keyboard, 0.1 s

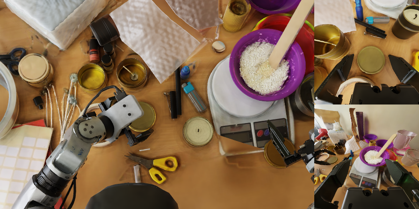R 252 775 143, -40 30 86, 91 2 41, 82. L -38 933 172, 65 68 35, 48 -1 -87, 82. Camera 954, 0 98 21, 100 0 0

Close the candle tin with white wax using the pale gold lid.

L> f2 s1
